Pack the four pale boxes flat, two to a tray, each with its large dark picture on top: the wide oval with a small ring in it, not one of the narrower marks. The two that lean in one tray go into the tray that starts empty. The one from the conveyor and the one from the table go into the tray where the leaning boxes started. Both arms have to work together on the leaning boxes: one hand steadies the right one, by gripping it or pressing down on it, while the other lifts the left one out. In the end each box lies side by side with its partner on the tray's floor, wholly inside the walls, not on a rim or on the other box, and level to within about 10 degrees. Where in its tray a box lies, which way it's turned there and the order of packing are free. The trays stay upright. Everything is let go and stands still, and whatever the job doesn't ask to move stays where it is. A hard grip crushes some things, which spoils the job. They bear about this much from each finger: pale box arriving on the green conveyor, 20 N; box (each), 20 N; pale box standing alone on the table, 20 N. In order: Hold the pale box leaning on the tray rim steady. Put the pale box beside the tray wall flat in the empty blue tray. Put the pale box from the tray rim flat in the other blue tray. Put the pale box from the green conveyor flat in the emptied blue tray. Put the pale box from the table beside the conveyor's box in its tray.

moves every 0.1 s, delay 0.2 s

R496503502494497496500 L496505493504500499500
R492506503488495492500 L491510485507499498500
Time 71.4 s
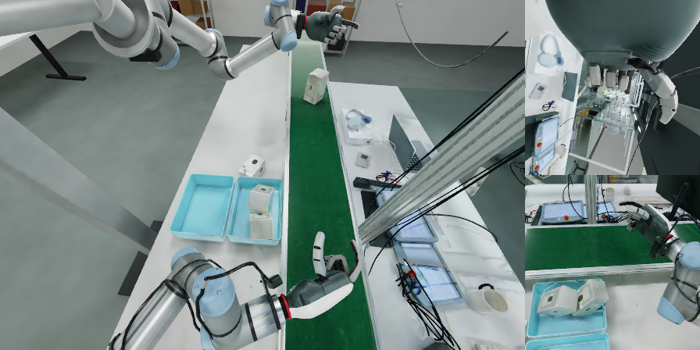C553 R548628289528455585584554501096 L590571504551455427576563514098

R481513506475489483500 L481522468516499497500
R473518508464484474500 L472533453523499497500
R464523511453479463500 L462544437531500497500
R458528512446476455500 L455551427537501498500
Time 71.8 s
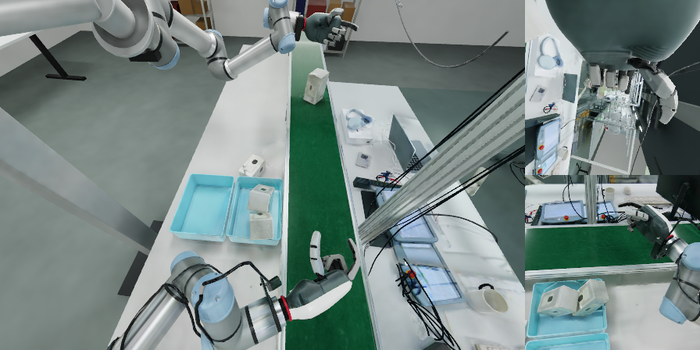C553 R545630290519465592588547499096 L588574499550460423577560519098

R454531513443475447500 L450556420540503499500
R451532513443474442500 L447559416542504500500
R450533513445474437500 L445560415544506501500
R450534513448473434500 L444561415544507502500
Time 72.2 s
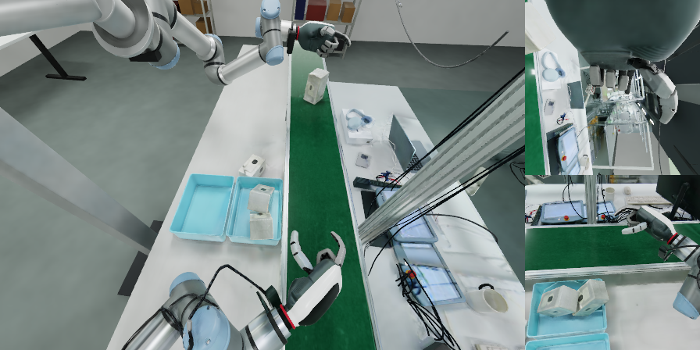C553 R535638294494507600599512506096 L577586480549485414579551535098

R451534513451472432500 L443561415544508502500
R452535513454470430500 L442561416544510503500
R452536514457468429500 L441561416544511503500
R453537515460466428500 L441561416544513503500
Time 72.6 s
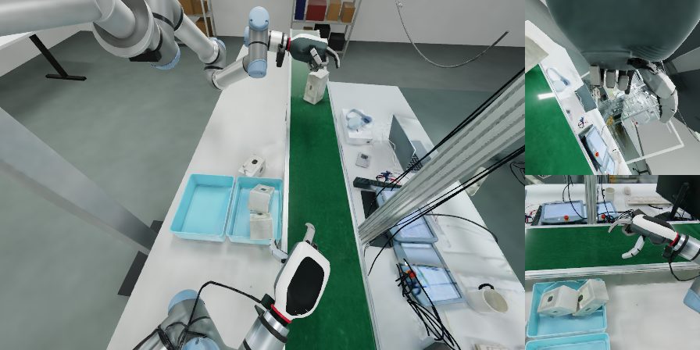C553 R522647298489554583588467534096 L564601459543518412580537547098

R455540517465465430500 L441561416544515503500
R457542520468464433500 L441561417544516502500
R463547527475467443500 L440561418544518502500
R468553533480471452500 L439561419543519502500
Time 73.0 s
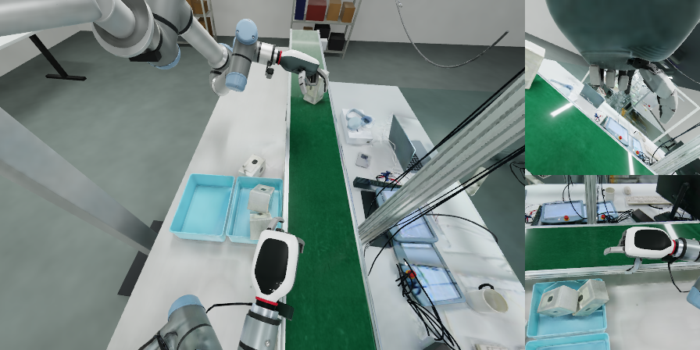C553 R511657302509580559545444569096 L550616438533551420585521549098

R476550534487479467500 L438561419542521501500
R484545533492486480500 L438561420542522501500
R490531525496492489500 L436561421540524499500
R495520517498496495500 L435561422539525498500
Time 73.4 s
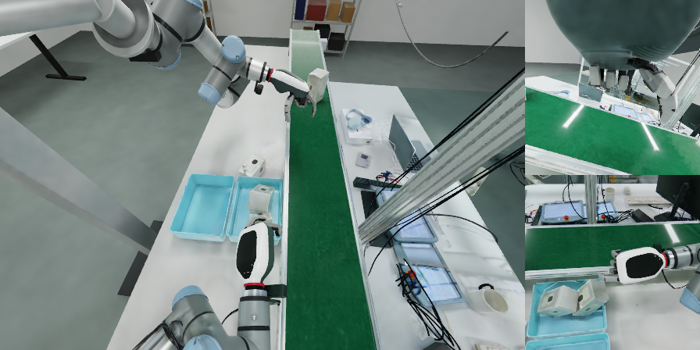C553 R504669309527582551507446584096 L536632418520577440592507539098

R497511510499498498500 L432562425534527496500
R499505505 L429562428529528494500
R499502503 L431559439520528493500
L433555449512526492500
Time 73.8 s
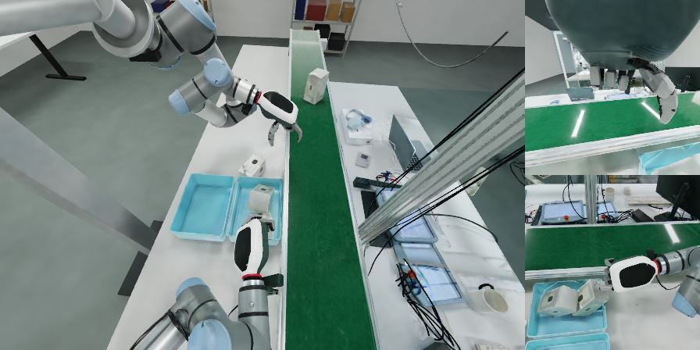C553 R502673313529582550502447585096 L521647399511592463598496519098

L447554459505520494500
L460554467502514495500
L474549474500508497500
L484545479500504499500
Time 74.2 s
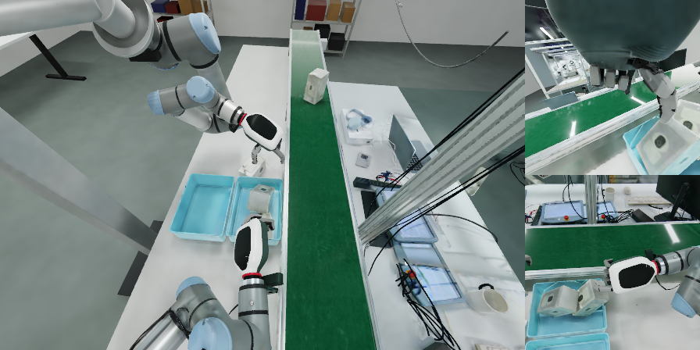C553 R502674313529582550502447585096 L506661386510595471599489498098

L491533486
L495522492
L497512496
L499506498
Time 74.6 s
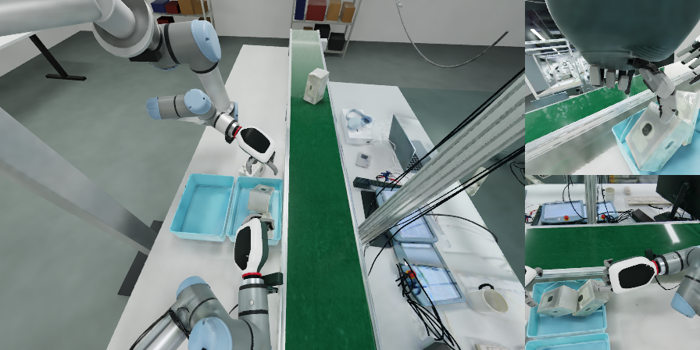C553 R502674313529582550502447585096 L502671382510595470599488494098

L499503499
hold
hold
hold
